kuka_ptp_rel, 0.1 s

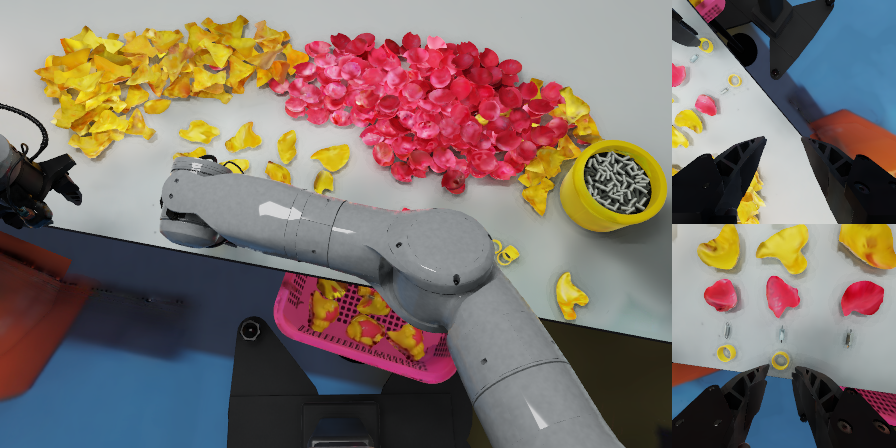R joints -24 -105 -2 -57 152 6 -70, 371 229 41, 12 16 -98, -15 -97 -18, 34. L joints -1 -13 12 -84 10 -42 -74, 389 457 132, 0 0 -100, -64 76 1, 43. Camera 129 1 853, 32 1 -95, 1 -100 -1

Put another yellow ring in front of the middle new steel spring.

R: PTP_REL {A1 0.77, A2 4.67, A3 0.33, A4 -6.01, A5 0.52, A6 0.47, A7 -0.96}
R: GRIP(38.8)
L: GRIP(43.1)
